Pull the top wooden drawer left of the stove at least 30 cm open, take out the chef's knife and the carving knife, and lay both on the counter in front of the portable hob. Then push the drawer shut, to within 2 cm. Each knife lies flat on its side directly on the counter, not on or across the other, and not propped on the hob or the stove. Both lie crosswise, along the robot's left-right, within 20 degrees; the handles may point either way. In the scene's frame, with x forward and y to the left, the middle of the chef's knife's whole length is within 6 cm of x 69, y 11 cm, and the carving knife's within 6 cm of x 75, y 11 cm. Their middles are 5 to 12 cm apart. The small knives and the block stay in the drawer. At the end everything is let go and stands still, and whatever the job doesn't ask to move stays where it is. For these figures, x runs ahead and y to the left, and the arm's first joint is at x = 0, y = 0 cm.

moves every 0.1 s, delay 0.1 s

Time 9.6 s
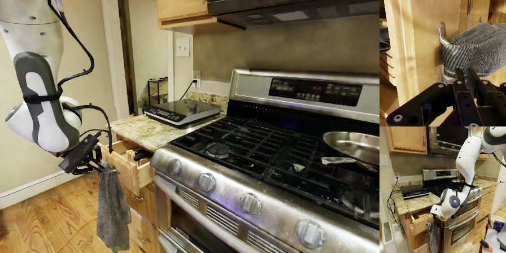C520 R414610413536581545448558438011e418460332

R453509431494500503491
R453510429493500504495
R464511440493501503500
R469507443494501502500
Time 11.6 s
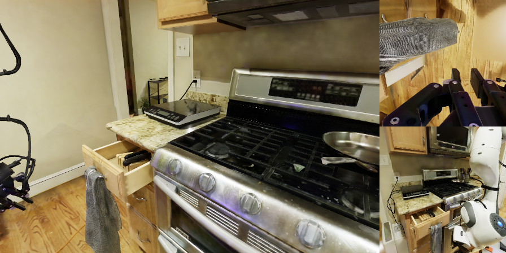C520 R376615368529588538444548432026e401453325

R509491496502500497519
R506474499500508502510
R502457501499515506500
R500443503498519510500
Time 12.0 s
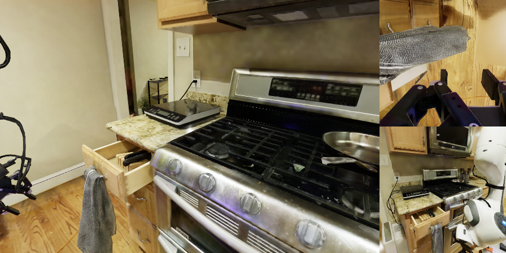C520 R378611365533588536440548436050e399450318

R501432506499520511500
R507435510500521511500e476483390
R511439513501522512500e488490405
R514450520501523513491e500495435
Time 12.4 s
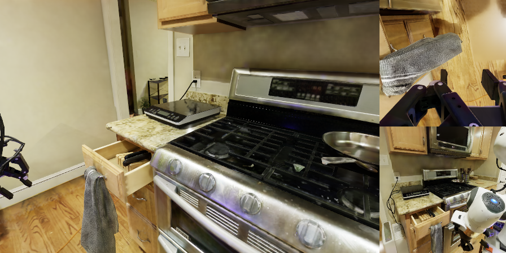C520 R379597366533591524423541450050e393443295

R517461526500524515491e510497464
R521473529499523515493
R524485529496523513500
R524492530494522513500
